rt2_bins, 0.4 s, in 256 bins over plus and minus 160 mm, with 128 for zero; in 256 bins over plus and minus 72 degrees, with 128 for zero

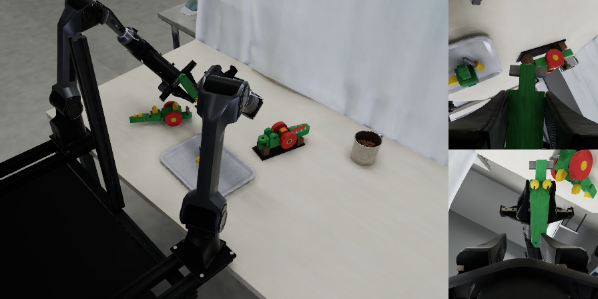R 326 54 207, 13 97 -20, -89 3 -45, 46. L 340 109 123, 24 -85 -46, 90 2 43, 33. Camera -424 -796 967, 52 52 -68, 71 -70 0

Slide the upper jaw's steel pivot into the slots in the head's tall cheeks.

0 126 139 122 127 128 129 138 128 128 128 128 128 128 255
